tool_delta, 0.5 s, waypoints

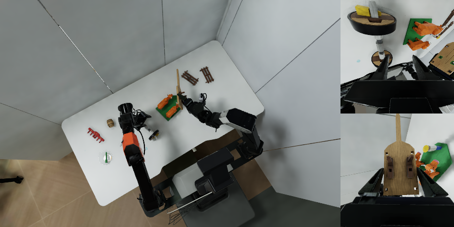R 60 1287 379, -64 38 67, 31 92 -22, 80. L -134 1347 261, 50 84 20, 51 -48 71, 57. Camera 1462, 0 98 22, 100 0 0

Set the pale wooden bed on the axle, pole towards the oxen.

R415492511507490536459 L500538483465491499519
